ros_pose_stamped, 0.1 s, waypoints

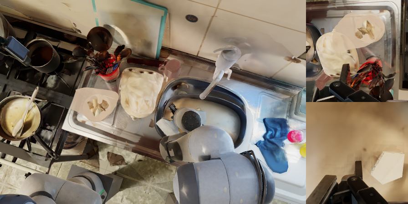R 432 -46 132, 20 11 -97, 48 85 20, 57. L 332 434 694, -10 -23 -97, 0 97 -23, 88. Camera 186 -1 1368, 22 7 -97, 30 -95 0
right_pose: {position: {x: 0.4319, y: -0.0456, z: 0.1317}, orientation: {x: 0.258, y: 0.959, z: 0.080, w: 0.085}}
right_gripper: {position: 0.0573}
left_pose: {position: {x: 0.3323, y: 0.4344, z: 0.6943}, orientation: {x: -0.006, y: -0.992, z: 0.118, w: 0.048}}
left_gripper: {position: 0.0880}

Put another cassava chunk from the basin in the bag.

right_pose: {position: {x: 0.4308, y: -0.0468, z: 0.1317}, orientation: {x: 0.257, y: 0.960, z: 0.078, w: 0.083}}
right_gripper: {position: 0.0577}
left_pose: {position: {x: 0.3319, y: 0.4343, z: 0.6943}, orientation: {x: -0.009, y: -0.992, z: 0.117, w: 0.050}}
